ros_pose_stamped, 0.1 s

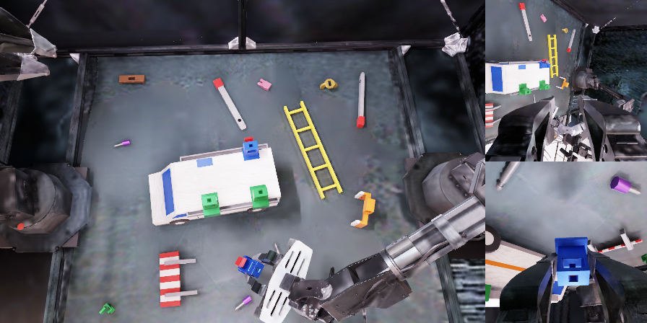R -155 -1 86, 23 46 -86, -86 50 3, 27. L 69 250 475, 26 -71 -66, 16 -64 75, 27. Camera -188 29 822, 34 -2 -94, -3 -100 1
right_pose: {position: {x: -0.1548, y: -0.0011, z: 0.0862}, orientation: {x: -0.478, y: 0.837, z: 0.145, w: 0.222}}
right_gripper: {position: 0.0275}
left_pose: {position: {x: 0.0691, y: 0.2505, z: 0.4750}, orientation: {x: 0.901, y: 0.129, z: 0.087, w: 0.405}}
left_gripper: {position: 0.0271}

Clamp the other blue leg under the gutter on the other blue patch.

right_pose: {position: {x: -0.1523, y: -0.0093, z: 0.0661}, orientation: {x: -0.481, y: 0.837, z: 0.131, w: 0.223}}
right_gripper: {position: 0.0000}
left_pose: {position: {x: 0.0692, y: 0.2505, z: 0.4749}, orientation: {x: 0.901, y: 0.129, z: 0.087, w: 0.406}}
